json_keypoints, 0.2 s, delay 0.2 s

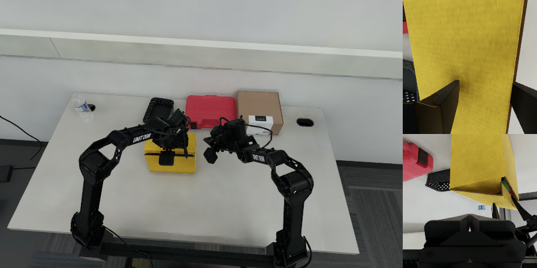R 413 -29 251, 39 78 -50, -89 45 0, 0. L 388 129 204, 27 1 -96, -96 -6 -27, 46. Camera -138 -41 1136, 55 3 -84, 9 -100 2
{"right": {"points": [366.5, -121.7, 310.5, 422.1, -33.2, 250.7, 404.2, -24.2, 250.8]}, "left": {"points": [355.9, 127.4, 319.9, 356.8, 126.5, 195.4, 420.1, 130.7, 213.3]}}

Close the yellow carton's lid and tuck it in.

{"right": {"points": [366.6, -121.8, 310.8, 422.2, -33.4, 250.9, 404.4, -24.3, 251.0]}, "left": {"points": [353.8, 126.4, 317.0, 351.5, 126.4, 192.0, 419.0, 130.7, 210.5]}}
